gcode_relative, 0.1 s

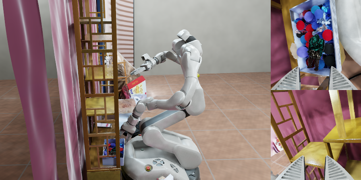R 363 -137 632, 78 57 -25, 50 -81 -29, 43. L 487 151 186, 44 -9 -89, -87 19 -45, 62. Camera 539 1724 1172, -10 -93 -34, -99 10 0

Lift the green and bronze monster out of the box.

T1 G91 G1 X0.0 Y0.0 Z0.0 A0.0 B0.0 C0.0 S42.6
T2 G91 G1 X5.9 Y-1.3 Z-11.2 A1.4 B0.5 C-1.3 S59.5
